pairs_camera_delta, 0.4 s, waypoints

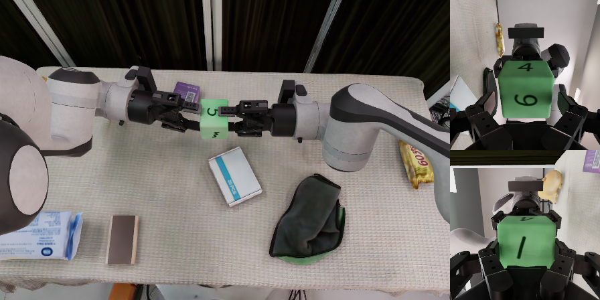R -2 -69 752, -100 -1 1, 0 37 93, 64. L -57 -71 752, 98 20 -7, 1 -36 -93, 82. Camera 843, 1 -36 -93

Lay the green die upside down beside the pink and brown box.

R: position x=+1 y=+0 z=+0 grip=-40 | L: position x=+12 y=+0 z=+0 rotation rx=-0.2 ry=-0.4 rz=+0.1 grip=+1
